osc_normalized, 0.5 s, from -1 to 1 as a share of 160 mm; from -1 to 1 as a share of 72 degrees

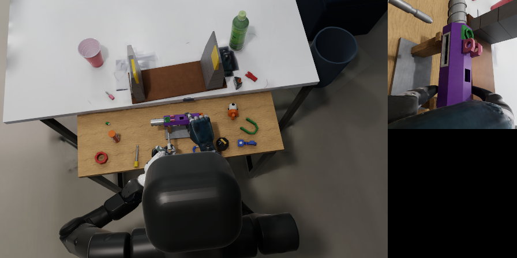R 442 -15 62, 61 56 -56, 67 3 75, 40, tips -20 92 158, -25 153 172, -25 101 110, -42 106 103, -57 111 98. L 347 58 66, 86 -27 -42, 2 -82 57, 14, tips 7 97 163, 3 128 176, 26 102 112, 42 102 104, 58 110 101. Camera 7 -12 1219, 32 -2 -95, -11 -99 -1

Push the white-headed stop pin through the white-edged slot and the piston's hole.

[0.000, 0.000, 0.000, 0.000, 0.000, 0.000, 1.00, 0.000, 0.000, 0.000, 0.000, 0.000, 0.000, 0.000, 0.000, 0.000, 0.000, 0.000, 0.000, 0.000, 0.000, 0.000, 0.075, -0.044, -0.029, -0.041, -0.015, -0.037, 1.00, 0.000, 0.000, 0.000, 0.000, 0.000, 0.000, 0.000, 0.000, 0.000, 0.000, 0.000, 0.000, 0.000, 0.000, 0.000]
